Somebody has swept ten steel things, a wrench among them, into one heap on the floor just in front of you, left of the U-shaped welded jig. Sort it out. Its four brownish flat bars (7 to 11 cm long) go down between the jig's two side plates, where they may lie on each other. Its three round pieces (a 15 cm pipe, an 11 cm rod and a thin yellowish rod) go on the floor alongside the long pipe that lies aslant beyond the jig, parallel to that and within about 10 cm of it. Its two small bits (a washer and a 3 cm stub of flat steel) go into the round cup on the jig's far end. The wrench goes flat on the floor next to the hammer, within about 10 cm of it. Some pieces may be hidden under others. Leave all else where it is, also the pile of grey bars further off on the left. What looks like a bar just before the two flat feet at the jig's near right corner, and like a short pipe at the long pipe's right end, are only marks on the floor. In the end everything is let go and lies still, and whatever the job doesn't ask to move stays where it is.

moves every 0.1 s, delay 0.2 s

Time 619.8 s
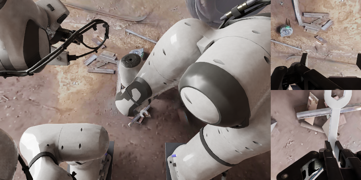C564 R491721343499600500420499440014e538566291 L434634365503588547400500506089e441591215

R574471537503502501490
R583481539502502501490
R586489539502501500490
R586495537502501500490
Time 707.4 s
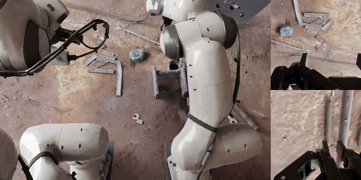C564 R539722459498600501450500413023e542610347 L434634365503588547400500506089e441591215

R476491404500503497500
R476494399501503497505
R478494398502503497500
R479492397502503497505
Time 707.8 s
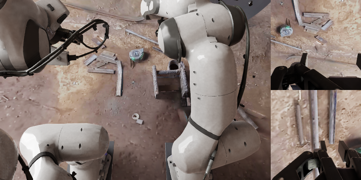C564 R530717441498600498447497415030e538595337 L434634365503588547400500506089e441591215

R480491398503503497500
R480491400503502498505
R480492401504502498500
R480493403504502499505
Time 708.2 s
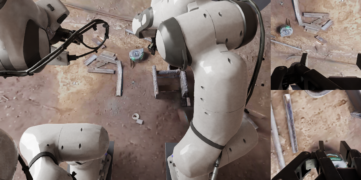C564 R520718415499600496443496418036e535582324 L434634365503588547400500506089e441591215

R480494404504503499500
R479495405504503500500
R479496406504503500500
R477496407504502500505
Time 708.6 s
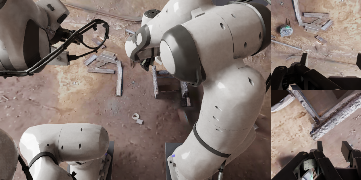C564 R511718389500600496440497420041e536573310 L434634365503588547400500506089e441591215

R476497408504502501505
R476498410504502501506
R476500411504502502500
R480507420504502502500
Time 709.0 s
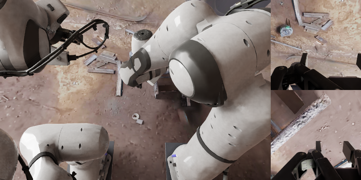C564 R502720364502600496437498422046e537568299 L434634365503588547400500506089e441591215

R483515429504502502500
R489521446503502502500
R493526459503501501500
R497523474
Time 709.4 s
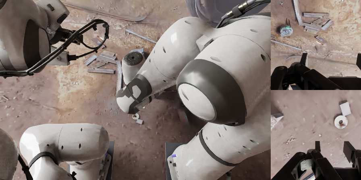C564 R494723342501600497435499424048e537566292 L434634365503588547400500506089e441591215

R499520484
R501513491
R501507494
R501503496
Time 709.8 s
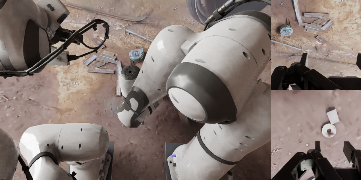C564 R492729334502600498434500425048e533567293 L434634365503588547400500506089e441591215

R500501496
R500500496
R500500496
R501500495
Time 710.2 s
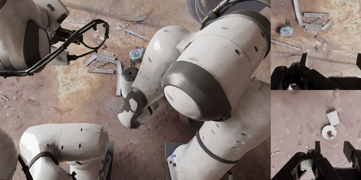C564 R493730334502600498433500425048e532568294 L434634365503588547400500506089e441591215

R502500496
R502500498
R502499500
R502499501
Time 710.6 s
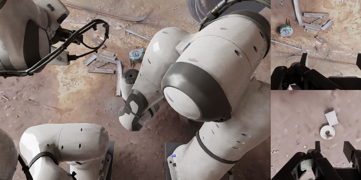C564 R492731332501600500434500425048e531568294 L434634365503588547400500506089e441591215

R501498502
hold
hold
hold
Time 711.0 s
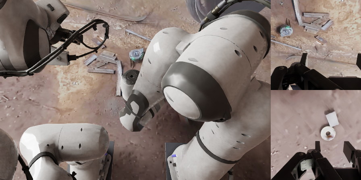C564 R493731333501600500434500425048e531568294 L434634365503588547400500506089e441591215

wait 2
R501506499
R503513497
R504522496
R504531496
R503532497
R502531498
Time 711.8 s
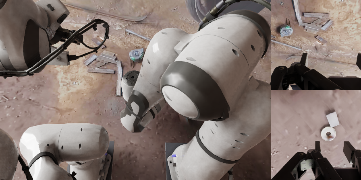C564 R493732332500600501434501425048e530569295 L434634365503588547400500506089e441591215

R500527499
R498523501
R497519503
R498518503
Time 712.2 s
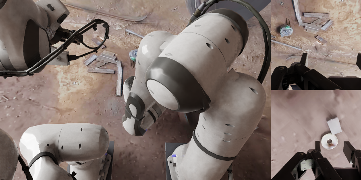C564 R494738331501600501435501424048e524572300 L434634365503588547400500506089e441591215

R498516503
R499516502
R499514502
R499512502
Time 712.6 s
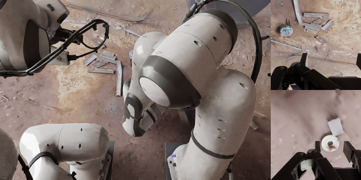C564 R494741331501600501435501424048e521575303 L434634365503588547400500506089e441591215

R499510502
R498508502
R498508502
R499507502
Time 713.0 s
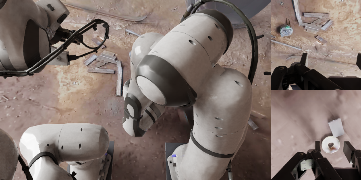C564 R494742331501600501435501424048e520576304 L434634365503588547400500506089e441591215

R500505502
R501503501
R501501501500500500460
R500499500500500501460
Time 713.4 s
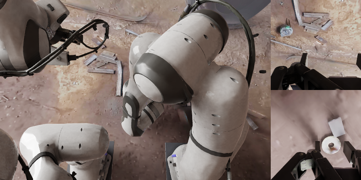C564 R494744332501600500434500425048e519577306 L434634365503588547400500506089e441591215

R500498499500500501460
R500500500500500500464
R500500500500500500466
R500500500500500500466
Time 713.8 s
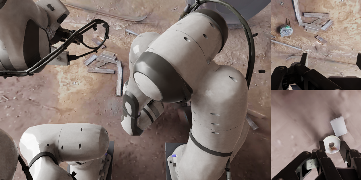C564 R494744332500600500433500425034e519577306 L434634365503588547400500506089e441591215

R500500500500500500466
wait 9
R500495500
R500491500
R501477499
R501463499
R502445497
R504431494
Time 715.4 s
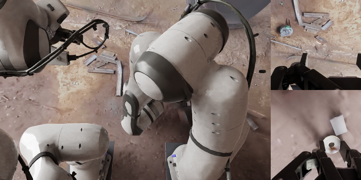C564 R493743333500600500433500425034e521576305 L434634365503588547400500506089e441591215

R505433491
R507442488
R509460486
R509476487
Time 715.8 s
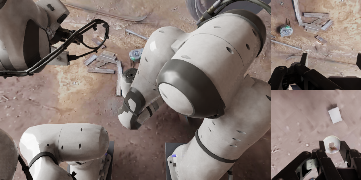C564 R492730335500600500434500425034e531569295 L434634365503588547400500506089e441591215

R509487488
R507493489
R506494491
R505494492
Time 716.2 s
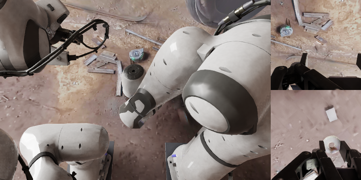C564 R492723334498600501434499425034e539565288 L434634365503588547400500506089e441591215

R504494493
R503494495
R502495497
R501497499
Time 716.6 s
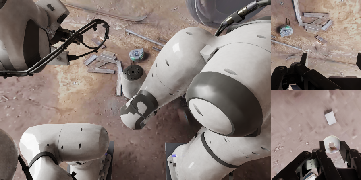C564 R493723332500600500434500425034e540565287 L434634365503588547400500506089e441591215

hold
hold
R500502501
R500502501
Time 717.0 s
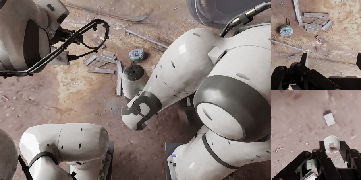C564 R494721331500600500433500425034e543564285 L434634365503588547400500506089e441591215

R500502501
R500502501
R500502501
R500502501
R500502501
R503498506
R507493511
R520485528
R531477543
R543478560
R551481569
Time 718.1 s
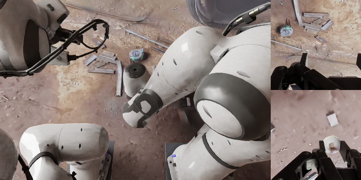C564 R497721335501600500433500426034e544564286 L434634365503588547400500506089e441591215

R555487573
R555492573
R554496574
R553500575499498499490
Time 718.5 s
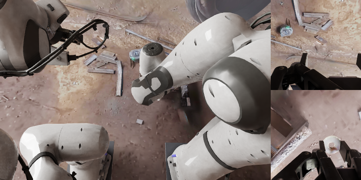C564 R512715354500600500432500427034e549564287 L434634365503588547400500506089e441591215

R552502576
R551503577
R549504575
R547505573499499500490
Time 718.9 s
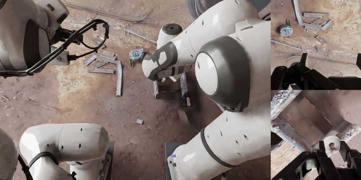C564 R530713375500600501432501427034e548565295 L434634365503588547400500506089e441591215

R541510566
R535515559
R523527544
R513536532
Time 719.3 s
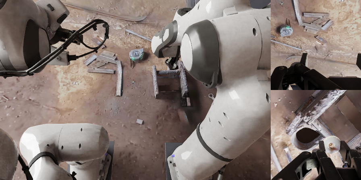C564 R545713394501600501431501427034e545570306 L434634365503588547400500506089e441591215

R503539520
R497538514
R495529512
R495522511502499502490
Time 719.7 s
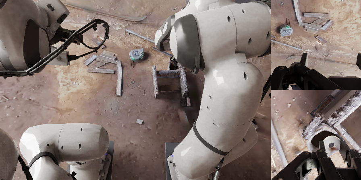C564 R551721401502600498432500427034e541576317 L434634365503588547400500506089e441591215

R496513511503499502490
R497507511503499502490
R497503510503499503490
R497502509503499503490
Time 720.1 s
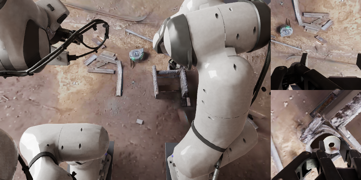C564 R551727401503600497432500427034e540579322 L434634365503588547400500506089e441591215

R497502508503499503490
R496503508503499503490
R497503507502500502490
R498503505
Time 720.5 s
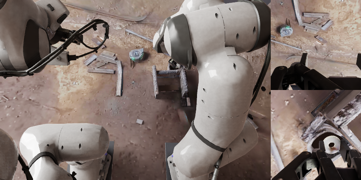C564 R551727402502600498432500427034e540580322 L434634365503588547400500506089e441591215

R499502503
hold
hold
hold
